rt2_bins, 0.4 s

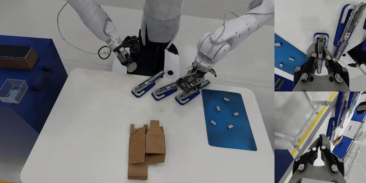R 274 -143 31, 48 61 -63, 38 50 78, 0. L 421 126 63, 18 -20 -96, -74 -67 0, 10. Camera 926 -90 729, -59 -2 -81, -7 100 3

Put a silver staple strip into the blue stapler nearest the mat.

0 128 128 128 128 128 128 255 128 127 127 128 128 123 255
